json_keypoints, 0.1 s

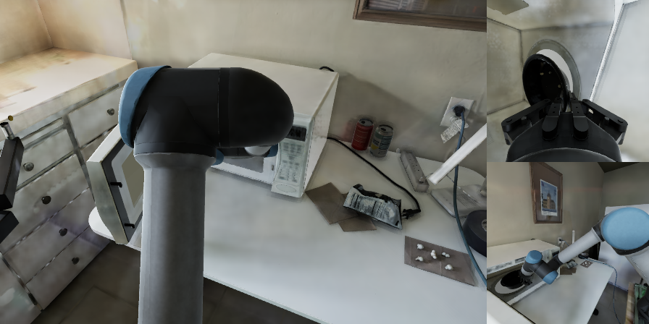R 721 372 111, 56 6 -83, -82 -9 -56, 9. Camera -129 -6 728, 75 28 -60, 35 -94 1
{"arm": {"points": [653.6, 364.6, 209.9, 732.8, 372.9, 118.9, 708.9, 370.3, 102.5]}}

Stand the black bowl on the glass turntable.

{"arm": {"points": [654.2, 366.9, 210.1, 729.5, 375.1, 116.6, 713.0, 373.3, 105.3]}}
